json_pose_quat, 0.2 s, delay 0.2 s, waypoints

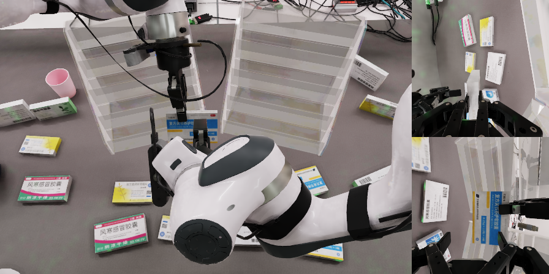R 308 32 211, 75 4 -66, 66 1 75, 88. L 380 78 232, -58 -9 -81, 82 -1 -58, 19. Camera -23 2 799, 52 3 -86, 0 -100 -4
{"right": {"position": [0.308, 0.032, 0.211], "rotation": [0.280, 0.635, 0.654, 0.301], "gripper": 0.088}, "left": {"position": [0.380, 0.078, 0.232], "rotation": [0.184, -0.665, -0.680, 0.246], "gripper": 0.019}}

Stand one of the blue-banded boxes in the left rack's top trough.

{"right": {"position": [0.318, 0.022, 0.206], "rotation": [0.268, 0.609, 0.692, 0.279]}, "left": {"position": [0.410, 0.118, 0.282], "rotation": [0.181, -0.665, -0.684, 0.239], "gripper": 0.018}}
